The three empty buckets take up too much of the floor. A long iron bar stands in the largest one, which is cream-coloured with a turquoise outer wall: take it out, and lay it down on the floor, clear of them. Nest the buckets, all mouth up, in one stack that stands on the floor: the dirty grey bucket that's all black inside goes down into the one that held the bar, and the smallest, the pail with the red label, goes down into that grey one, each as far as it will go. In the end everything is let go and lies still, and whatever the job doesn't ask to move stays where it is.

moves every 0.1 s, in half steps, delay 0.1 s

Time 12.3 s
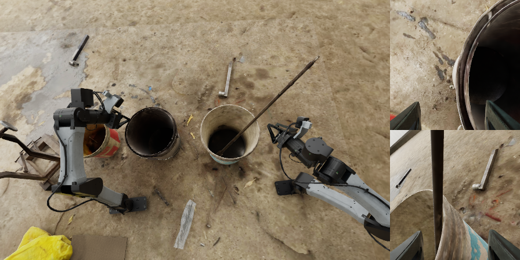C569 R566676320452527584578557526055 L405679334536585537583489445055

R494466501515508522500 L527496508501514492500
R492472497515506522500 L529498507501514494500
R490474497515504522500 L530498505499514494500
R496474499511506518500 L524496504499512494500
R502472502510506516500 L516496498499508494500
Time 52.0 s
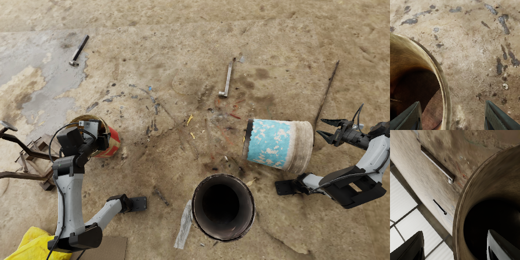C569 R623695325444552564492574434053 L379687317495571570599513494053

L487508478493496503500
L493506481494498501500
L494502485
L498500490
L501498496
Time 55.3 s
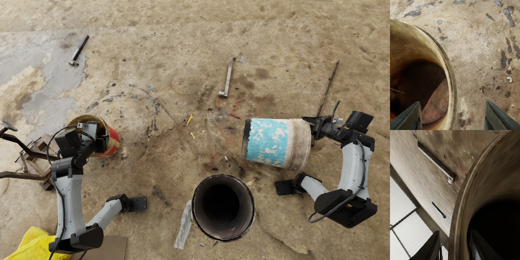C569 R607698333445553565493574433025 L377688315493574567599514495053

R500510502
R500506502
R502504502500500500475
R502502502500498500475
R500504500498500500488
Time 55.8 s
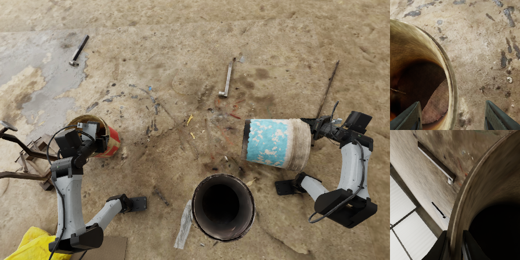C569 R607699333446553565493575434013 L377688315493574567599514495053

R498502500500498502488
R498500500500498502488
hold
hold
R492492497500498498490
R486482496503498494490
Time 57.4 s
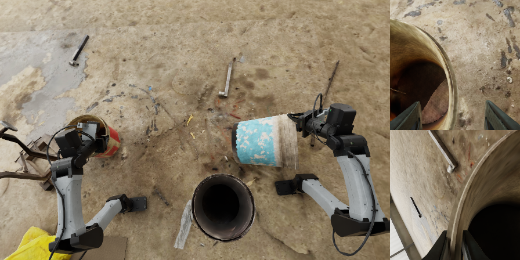C569 R586683332453559565524580445013 L377688315493574567599514495053

R452442497515510470490
R452444499517510470490
R479456503515514480490
R479458507515514480490
R471456506517512478490
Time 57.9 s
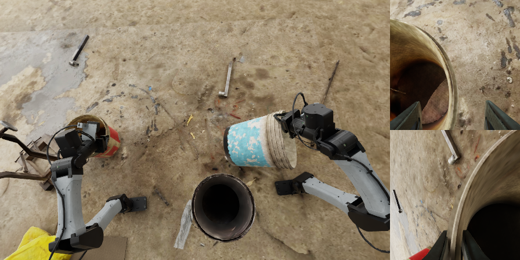C569 R569675328460564565546576453013 L377688315493574567599514495053

R451452503522504473490
R447452502527502472490
R451456503527502472490
R450460507529502472490
R450462511529502472490
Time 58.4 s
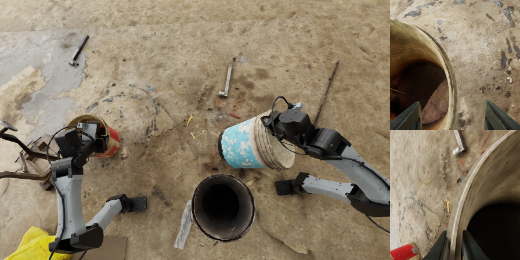C569 R554672324464566566563569465013 L377688315493574567599514495053

R450464513531500472490
R447468514531498470490
R445472516533498471490
R444476520533496469490
R444480524533496469490
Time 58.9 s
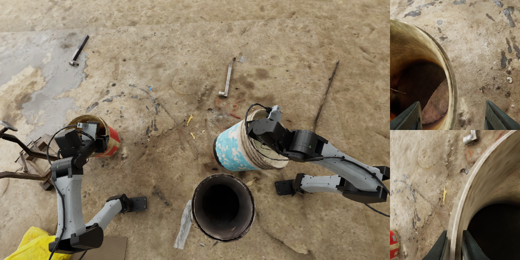C569 R537671318466567565578559480013 L377688315493574567599514495053

R445484528533496469490
R445486528533496469490
R445490528533494467490
R445494530533494467490
R447498530535492467490
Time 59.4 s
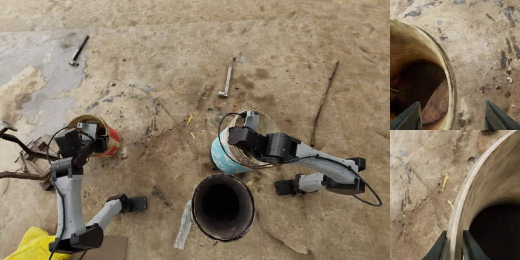C569 R521674313466570562589546497013 L377688315493574567599514495053

R449502531535492467490
R450506533535490467490
R450512535536490465490
R452516535534488465490
R456520538534488465490
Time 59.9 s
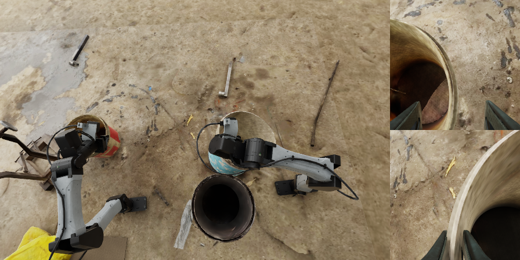C569 R507679308466574559594532515014 L377688315493574567599514495053

R473512546533494473490
R478512551532494475490
R479514556530494476490
R477516555530494476490
R483512558532498479490
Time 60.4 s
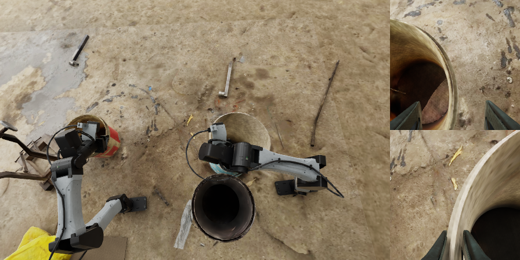C569 R501683304467576556594523525014 L377688315493574567599514495053

R483512560531500481490
R484512562531502482490
R484514564529502482490
R484516564529502482490
R488512567529504484490
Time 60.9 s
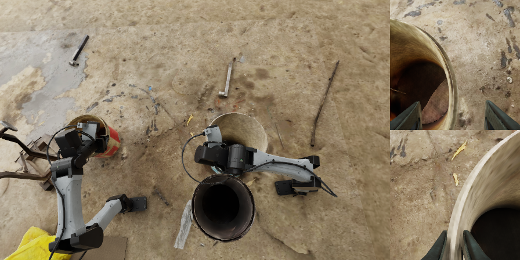C569 R498685302467578554593516533014 L377688315493574567599514495053

R486514565528504486490
R486516565528502486490
R486516565528504486490
R486516567528504486490
R488514567528506488490
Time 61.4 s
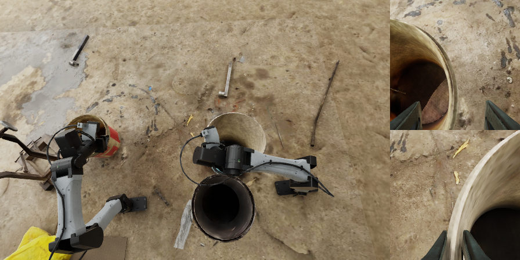C569 R497686301468578553592514536014 L377688315493574567599514495053

R491512569528508490490
R491510569528510490490
R491510569528510492490
R493510570526510492490
R493510570528510492490
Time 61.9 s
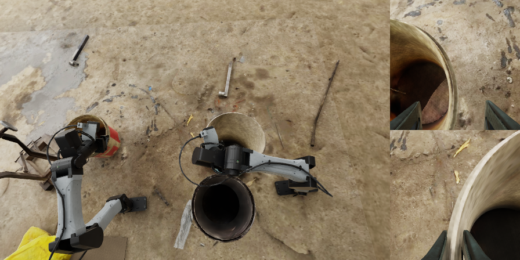C569 R496687301468578553592512537014 L377688315493574567599514495053

R493510570528510492490
R493510570528510492490
R493510570528510492490
R493510570526510492490
R493510570526510492490
R493510570528510492490
R500500500500500500490
hold
R499500504
R501500508
R502500510
R502500510
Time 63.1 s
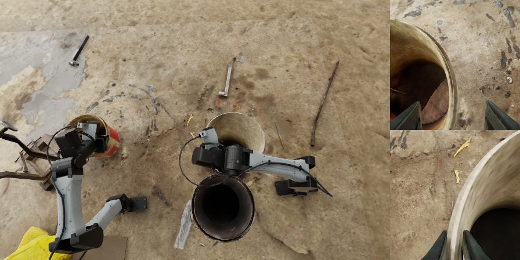C569 R496687301468579553592512538014 L377688315493574567599514495053

R502500510
R501500508
R501500506
R501500506
R508498501503502505490
R516496498505502507490
R522496489509502509490
R525496482512504512490
R517500478517506509490
R511502479517510507490
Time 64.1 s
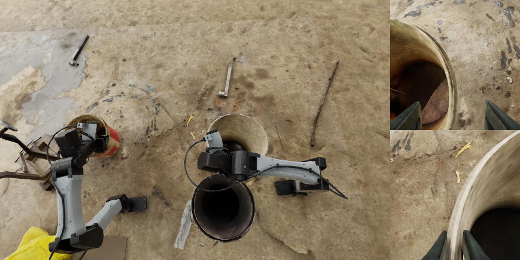C569 R500686297464575555590514540014 L377688315493574567599514495053

R506500503514518504490
R505496523509524505490
R506494541507528505490
R505496549505530505490
R508496556504532503490
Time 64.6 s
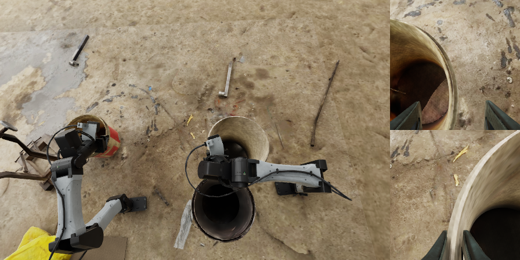C569 R500687296466571561592513536013 L377688315493574567599514495053

R511496560504534503490
R513500561504534501490
R515502559504532499490
R515506559505532497490
R515508561505532495490
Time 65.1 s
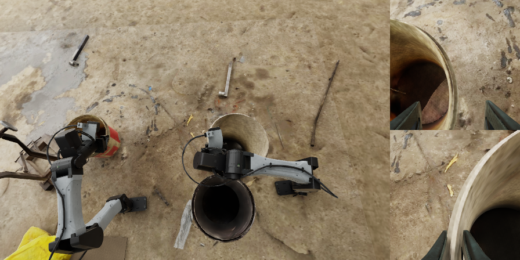C569 R499685304473572564596516522013 L377688315493574567599514495053

R508518554505528491490
R501526547504524486490
R498530538504518484490
R499532532505514483490
R506528529506512487490
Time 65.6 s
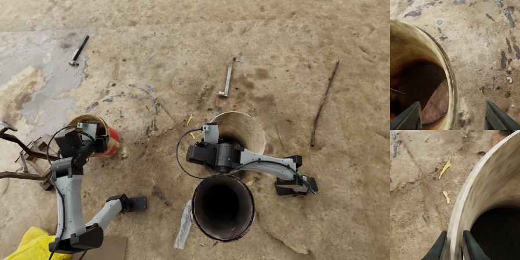C569 R496686309480573565598514514013 L377688315493574567599514495053

R512524528506512489490
R514522526505512491525
R514522526505512491525
R514520526506512489519
R517510519508508489500
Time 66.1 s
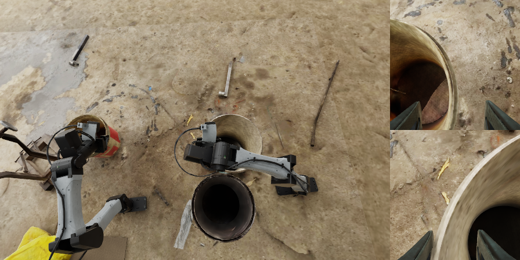C569 R495689311482573566598514511037 L377688315493574567599514495053

R521502509506504489500
R524498500504502488500
R524486489503498490500
R521474479505496493500
R524454461505490497500
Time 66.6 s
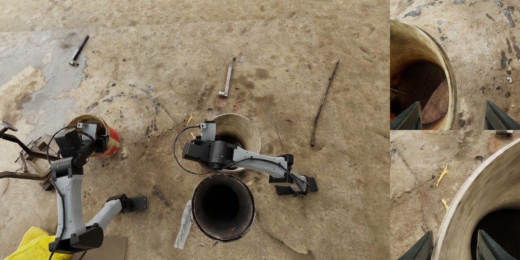C569 R495689313484571569599514508037 L377688315493574567599514495053

R526434447506486501500
R526418423506476503500
R524404409507466505500
R517410401507458505500
R511424403506454503500
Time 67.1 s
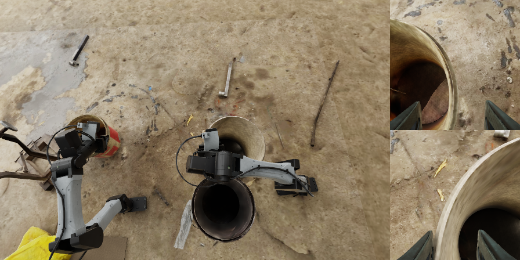C569 R499683301482570569598506520037 L377688315493574567599514495053

R502446432503464505500
R492462432501464504500
R489472424500458502500
R490470405498450502500
R490462393495446505500
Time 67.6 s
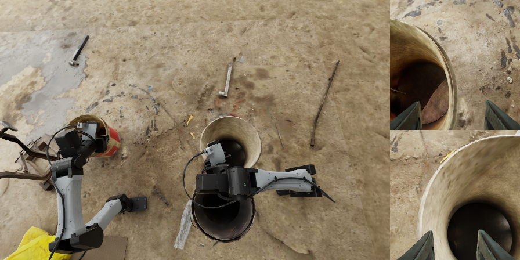C569 R504679288475570566591493542037 L377688315493574567599514495053

R492458392493444509505
R492464394491444507505
R492472392489444504506
R492476392489444506500
R495482390489444504506
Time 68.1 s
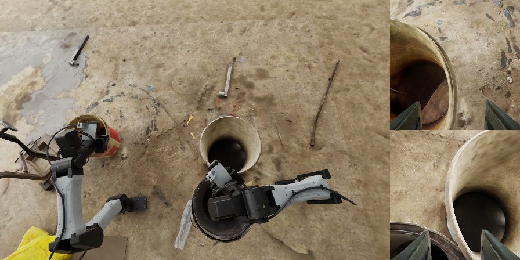C569 R508677270463573557572483568044 L377688315493574567599514495053

R497480388487442506500
R497476388487442508506
R499478387487442506500
R501480387485442506500
R501482385485442506500
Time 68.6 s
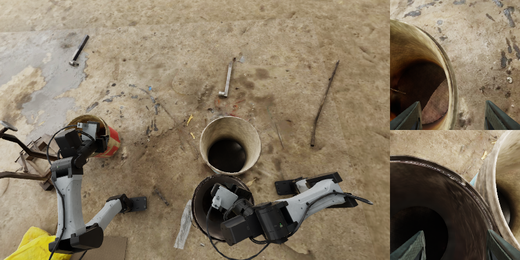C569 R512679253455577545544476586052 L377688315493574567599514495053

R505486385485442506500
R505484385483442505500
R508486384483442505500
R508486384481442505500
R509492388481442503500
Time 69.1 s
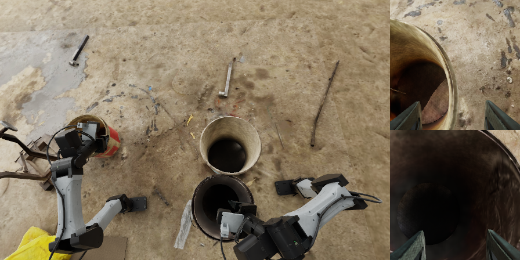C569 R518682237451581531512471595052 L377688315493574567599514495053

R506490398481448505500
R499486411481456507500
R498484419478462509500
R495482424478466511500
R494482430478470511500
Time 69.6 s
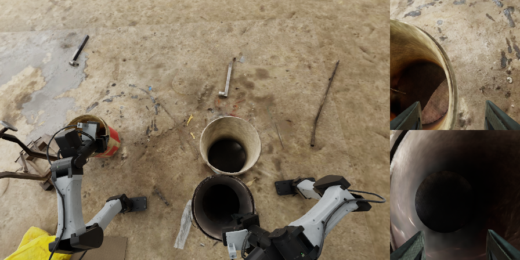C569 R522686226451585520486470594052 L377688315493574567599514495053

R494480434478474511500
R491476440476478512500
R494480434476478511500
R496482431474476510500
R499486429474476508500
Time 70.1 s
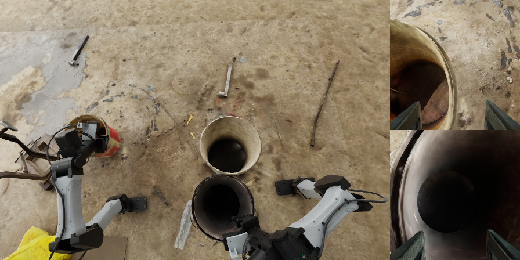C569 R522686225451585518479468593052 L377688315493574567599514495053

R499490425475474506500
R501490425475476506500
R501490425473478506500
R501490427471480506500
R501490427471480504500
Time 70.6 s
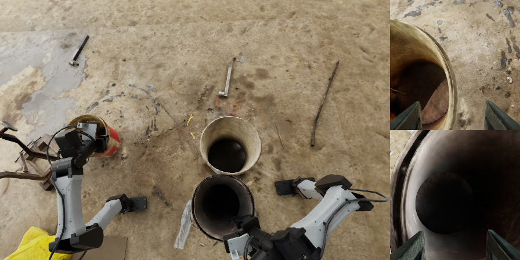C569 R522686225449584518477466591052 L377688315493574567599514495053

R499492427471480504500
R501492427471482504500
R499492429469484503500
R498492435469486503500
R493494438471488504500
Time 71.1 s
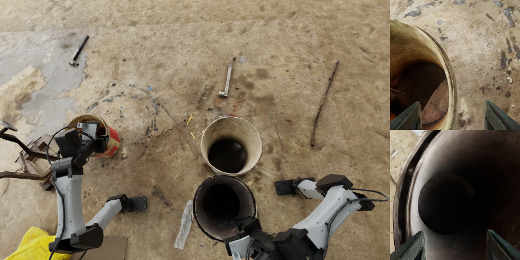C569 R523686223448584517474466590052 L377688315493574567599514495053

R495496443473488502500
R496498449476490500500
R494498475486496500500
R483498518500508502500
R483498530506510503500
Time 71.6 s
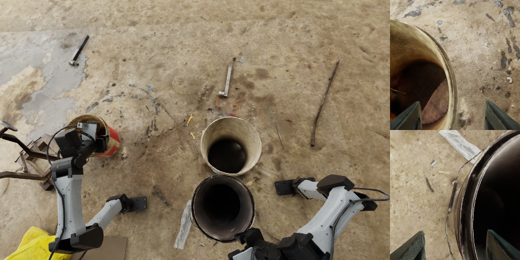C569 R524686211448586497464481591052 L377688315493574567599514495053

R488498528508510503500
R493498521508506503500
R496498516508504503500
R498500512506504501500
R498500510
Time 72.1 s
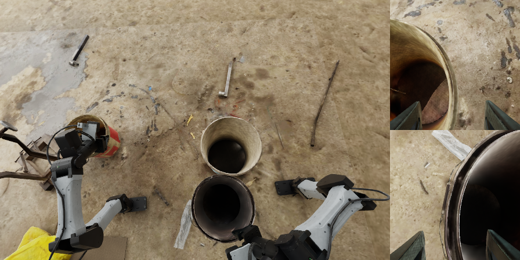C569 R522685213447585500468480592052 L377688315493574567599514495053

R501500506
hold
hold
hold
R500496498
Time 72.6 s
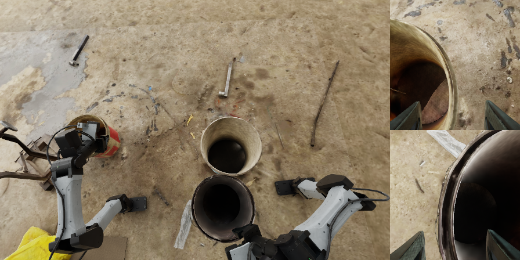C569 R523686215448585502469478592052 L377688315493574567599514495053

R498496498
R498496498
hold
hold
hold
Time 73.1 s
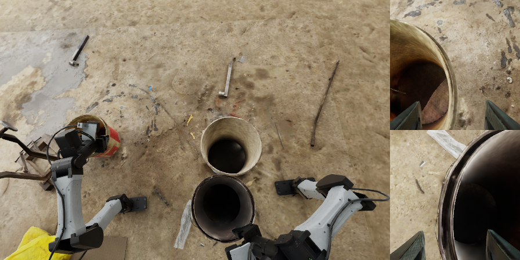C569 R522685215448585502469478592052 L377688315493574567599514495053

hold
R493520495 L493520509500498502500
R483540491498498498500 L487540518499498504500
R473564490 L483564532
R465582491 L483580542499498506500
R468574487496494497500 L483568542
R470558485496494501500 L486550540505498505500
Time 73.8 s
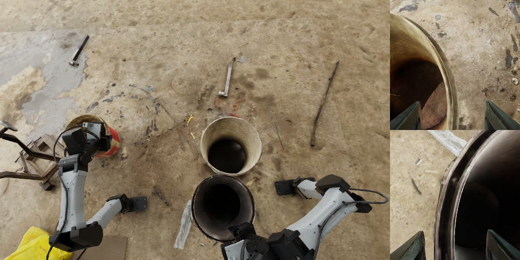C569 R519694215449586504470478593052 L376698318493575566599514496053

R476540484495492503500 L489530535507498505500
R480532485495494503500 L492524527506500503500
R488524488496494501500 L493520517
R493518491498494500500 L497516510
R497514493498494500473 L497514504500500502471
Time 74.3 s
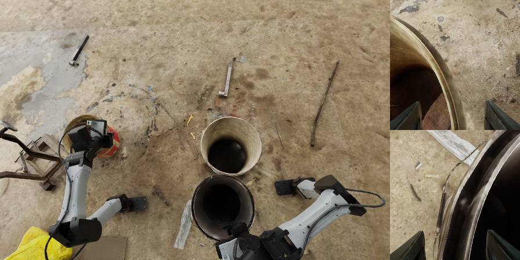C569 R515700214448586502470479593052 L374703324491573567599515497053

R501514494498494498473 L500514500500500502471
R501516494498496498485 L500516498498500502485
R503520496 L498512498
R504520499
R504522501
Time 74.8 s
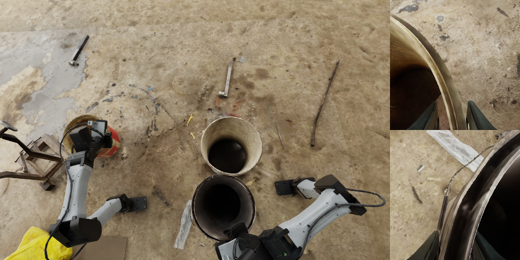C569 R515699214447585500467479592027 L374704324491573567599515497025

R504522501
R504522501501502496473 L500502500500500500475
R504522501501502496473 L500504498500500500475
R498524510504506499482 L502506498498502500483
R499524508507502497482 L509512497495504495487
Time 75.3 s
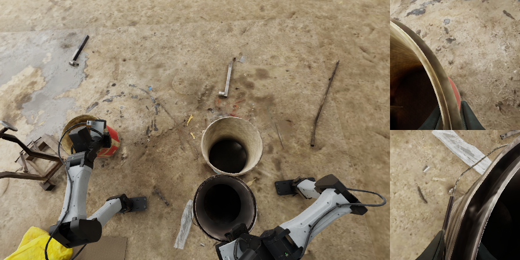C569 R515699212448585497466482592019 L373703324488572568598519498014

R499524508507502497482 L508510499497502493487
R499524508506502499490 L508508499497500493487
R499524508506502499490 L508508499497500493490
R499524508507502497490 L508508499497500493490
R498516500507502497490 L506500501497500493490
R496508489506502499490 L504490501497500493490
R493490477506502499490 L506474499497500493490
R489474466506502499490 L509458497497502493490
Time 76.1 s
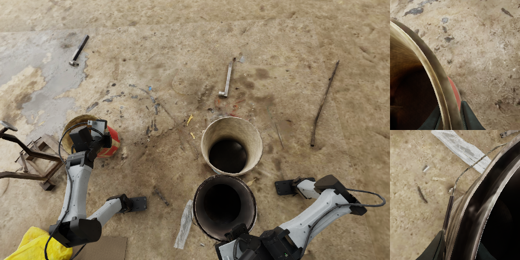C569 R515699212449586498469483593018 L373703324488573568598519497014

R491446456508496501490 L522444487499508494490
R496416449507490507490 L534430477499512496490
R517390456502484510490 L545434468500520498490
R537368469498480516490 L554438466502526502490
R540364490501482520490 L551444469508526503490
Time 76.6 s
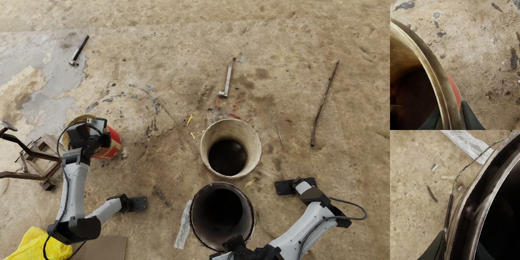C569 R513698205457590502470484594017 L375700322492577563599515493014

R546354515506482529490 L553444468510528503490
R545352537511486536490 L558446466510530502490
R527370549514490539490 L544448476512524504490
R522366554512492540490 L537448481514522504490
R510368554510492542490 L524450491516516502490
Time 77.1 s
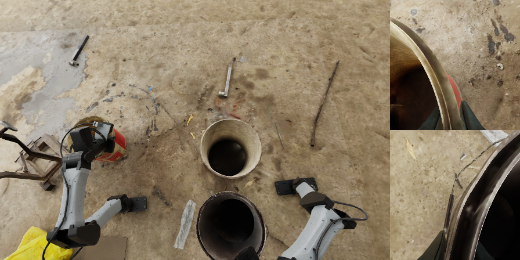C569 R524691196465593492459492591017 L384699316501580560597514479014

R520346552505488549490 L533448485516520502490
R515354549505490549490 L530450488516518502490
R511362550505490549490 L526450492516516502490
R504366553505494549490 L517450496518512503490
R499370557505496547490 L512452502518510503490
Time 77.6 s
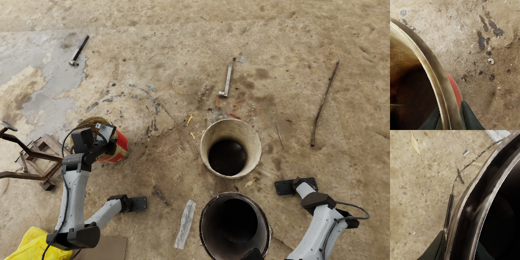C569 R527687195465593491456492589017 L387699314505581558595514473014

R517350559502492551490 L528450490518518503490
R518352557504492551490 L528450490518516503490
R512360556502494551490 L523452495518514503490
R512368556505496549490 L516456500517512505490
R515364563504496553490 L521460495515516506490
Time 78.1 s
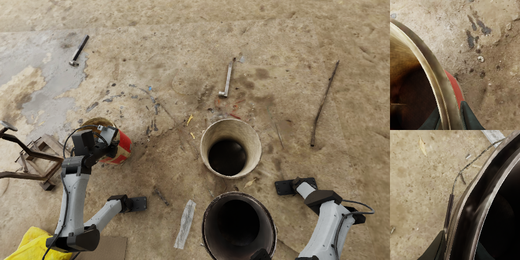C569 R531680196462591487453493588017 L391698311509581558594512467014

R522350568503494557490 L535458485515524506490
R514356565503494557490 L530458488517520505490
R501368563504498555490 L519458497518514503490
R492374564504502555490 L510460502517510505490
R492364566503502563490 L517462496519514507490
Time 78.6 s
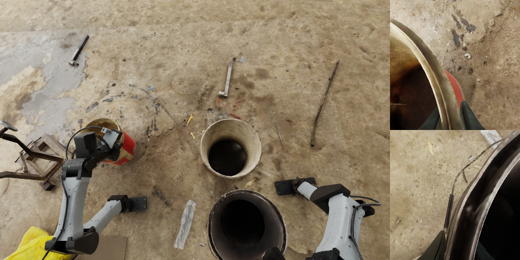C569 R537673197459590483449493586017 L396697308515582556591511459014

R500344569501500571490 L528462488519522507490
R496348566500500569490 L524462491519518505490
R488360565500504567490 L510462500519512505490
R480368566500506565490 L505464507519510507490
R482358568503506571490 L514464500519514507490
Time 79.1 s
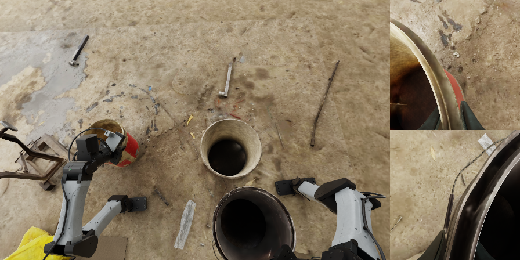C569 R542664200453586479447492584017 L400697304520582554587510452014

R479366559504506569490 L514462500519514507490
R484344562500506577490 L521462493519518505490
R480350562499506573490 L512462500519514505490
R474362563500510569490 L507462505521510505490
R472376565502512565490 L502464510521506505490
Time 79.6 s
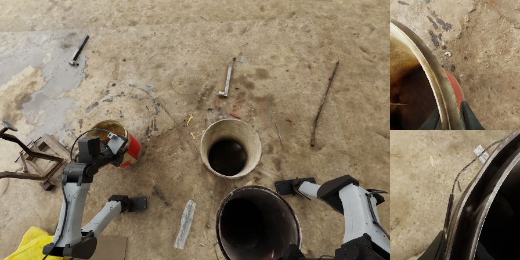C569 R544658201447582477445488582017 L403697301524582551583510445014

R475368569504512569490 L509462505521510505490
R474372567504512567490 L507462507521510505490
R479358570505510572490 L512462502521512505490
R476364567504512569490 L507462507522510503490
R474370567504512567490 L504462511524508504490
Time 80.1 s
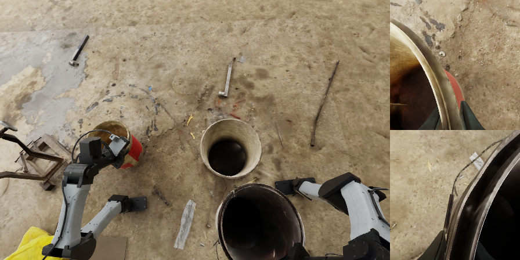C569 R545654202442578476445485582017 L406697299526583550581510442014

R473380569504514563490 L500462514523506506490
R475374573504516565490 L504462511523508506490
R473376571504516565490 L504462513523508506490
R476368575506514568490 L507460509524510504490
R474370575504514567490 L502460512524508504490
